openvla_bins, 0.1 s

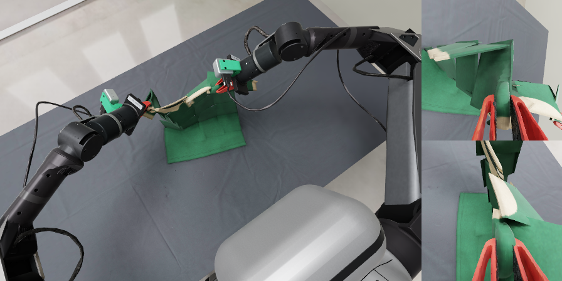R 27 -152 702, -71 30 64, -19 -95 24, 12. L -179 -93 681, 35 -43 84, 52 -65 -55, 12. Camera 926, 0 -33 -94

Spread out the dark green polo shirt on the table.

128 127 128 128 128 128 0 128 127 128 128 128 128 0
